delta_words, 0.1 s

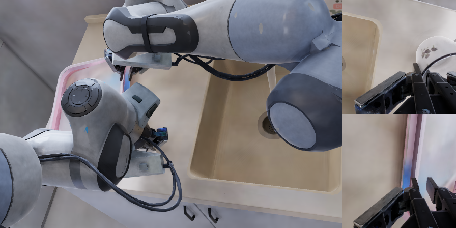R -368 738 614, -54 84 -7, -83 -54 -10, 20. L -295 752 399, -4 98 21, -100 -4 -1, 8. Camera 856, -26 81 52, 95 31 0

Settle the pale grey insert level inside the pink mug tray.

R right 2 near 4 tipleft 1 open 1 L right 7 down 34 near 7 tipaway 1 close 8
